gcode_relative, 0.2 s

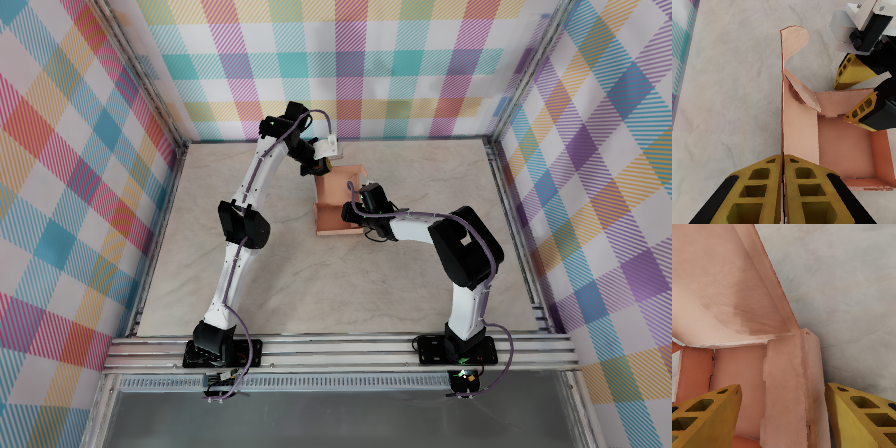R 410 -59 47, 60 35 -72, 5 -91 -40, 58. L 495 26 161, 11 -60 -79, -99 -5 -11, 1. Camera -162 0 963, 50 0 -86, -1 -100 -1

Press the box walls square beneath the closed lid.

T1 G91 G1 X-0.5 Y-0.4 Z-0.3 A0.0 B0.0 C-0.1 S57.3
T2 G91 G1 X0.0 Y0.0 Z0.0 A0.0 B0.0 C0.0 S0.0
